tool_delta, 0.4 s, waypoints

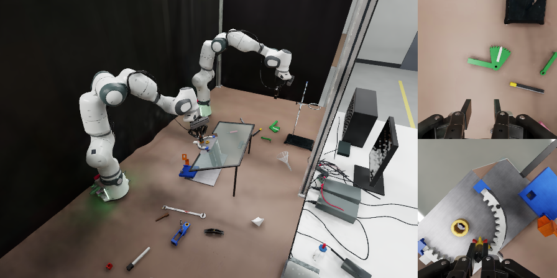R -52 915 1233, 23 97 -9, -88 17 -44, 12. L 529 839 1695, -4 100 4, -45 1 -89, 34. Camera 1122, 0 60 80, 100 0 0

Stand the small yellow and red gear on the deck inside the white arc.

R500502498500499500488 L500500500500500500499
